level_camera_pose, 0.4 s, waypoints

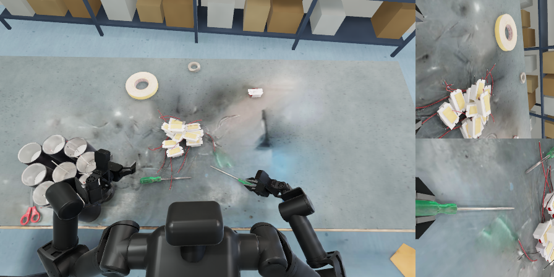R 216 1113 280, -63 71 32, 46 0 89, 20. L -351 932 344, 25 58 77, 96 -2 -29, 107. Camera 1132, 1 90 43, 100 -1 0
R554778320437571532546500589020 L412733336525558577596498471107

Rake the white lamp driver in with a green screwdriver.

R554774320437571532546501589000
